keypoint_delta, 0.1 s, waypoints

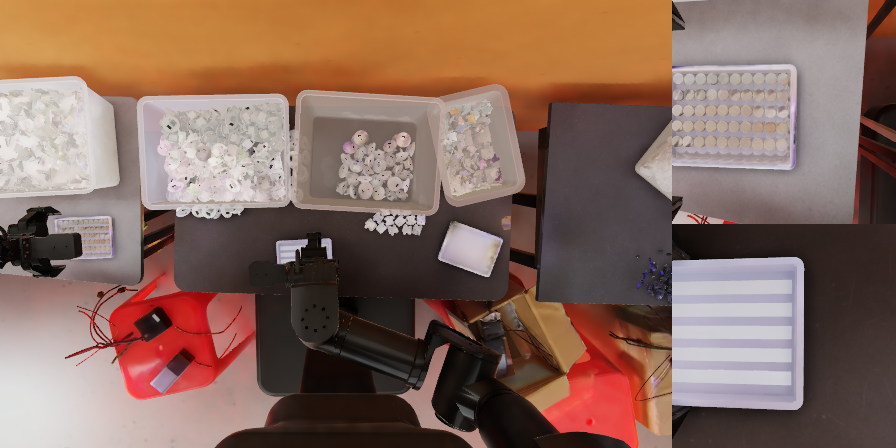R -34 952 -147, 1 100 0, -4 0 100, 96. L -594 892 -94, 0 100 0, 4 0 -100, 107. Camera 950, 1 100 -7, 100 -1 0

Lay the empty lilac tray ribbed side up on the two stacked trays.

R499479501501500507500499495 L500500500501500500500501499
